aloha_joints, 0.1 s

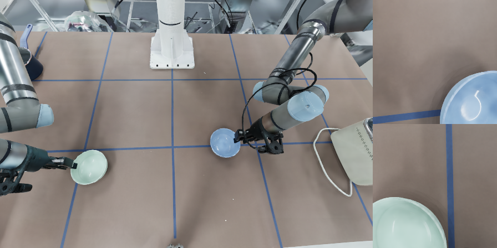R joints 62 -57 61 -56 138 47, 680 -410 70, 0 24 -97, -3 -97 -24, 42. L joints -52 -122 -73 -123 -133 -57, 603 288 64, -1 -25 -97, -2 -97 25, 43. Camera 808 5 708, -42 7 -91, 6 100 5
[-0.914, -2.125, -1.282, -2.145, -2.314, -0.994, 0.49, 1.084, -0.993, 1.068, -0.984, 2.405, 0.820, 0.48]

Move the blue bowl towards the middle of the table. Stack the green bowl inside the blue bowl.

[-0.909, -2.131, -1.265, -2.159, -2.311, -0.998, 0.48, 1.076, -0.985, 1.049, -0.966, 2.402, 0.826, 0.48]
